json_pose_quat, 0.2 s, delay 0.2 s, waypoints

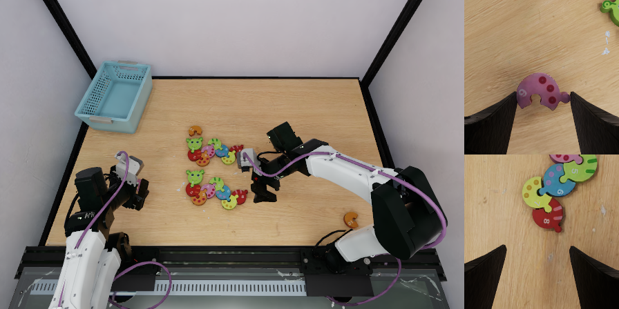R 201 -74 88, -10 70 -70, 99 3 -11, 75. L 210 289 77, 76 -28 -60, -42 -90 -11, 62. Camera -119 -3 849, 50 0 -86, 0 -100 0
{"right": {"position": [0.201, -0.074, 0.088], "rotation": [0.311, -0.656, -0.648, -0.228], "gripper": 0.075}, "left": {"position": [0.210, 0.289, 0.077], "rotation": [0.047, 0.867, -0.216, 0.447], "gripper": 0.062}}

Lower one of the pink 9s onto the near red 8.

{"right": {"position": [0.197, -0.112, 0.093], "rotation": [0.265, -0.785, -0.522, -0.204]}, "left": {"position": [0.217, 0.249, 0.095], "rotation": [0.053, 0.874, -0.210, 0.436], "gripper": 0.048}}
